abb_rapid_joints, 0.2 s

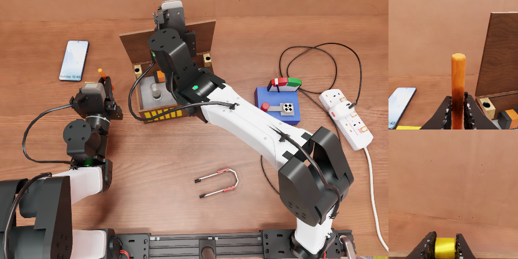R joints 43 117 93 5 32 10, 510 80 272, 96 15 -22, 16 -99 1, 17. L joints 2 93 20 72 5 1, 407 247 182, 100 -6 -1, -6 -100 -1, 9. Camera 65 30 792, 32 -1 -95, -3 -100 0
T_ROB_R: MoveAbsJ [42.9,117.2,93.3,5.2,31.8,9.9], vmax, fine, tool0;
T_ROB_R: g_MoveTo 16.7;
T_ROB_L: MoveAbsJ [2.3,92.6,19.7,71.8,4.9,0.9], vmax, fine, tool0;
T_ROB_L: g_MoveTo 9.4;

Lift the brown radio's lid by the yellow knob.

T_ROB_R: MoveAbsJ [42.6,118.2,94.0,6.1,31.6,9.5], vmax, fine, tool0;
T_ROB_R: g_MoveTo 9.3;
T_ROB_L: g_MoveTo 4.8;
